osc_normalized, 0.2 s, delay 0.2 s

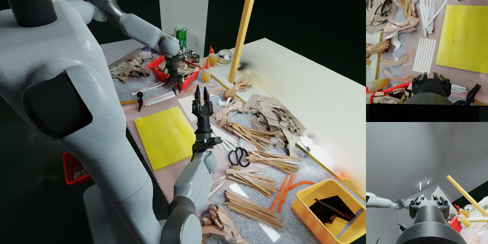R 433 -23 303, 41 74 54, 87 -14 -47, 39. L 470 249 76, 9 -13 -99, -99 -6 -9, 27. Camera 36 -522 791, 35 57 -74, 85 -52 0

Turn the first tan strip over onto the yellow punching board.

[0.000, 0.002, 0.000, -0.005, -0.001, 0.005, 0.29, 0.008, -0.009, -0.077, 0.042, 0.031, -0.095, 0.54]
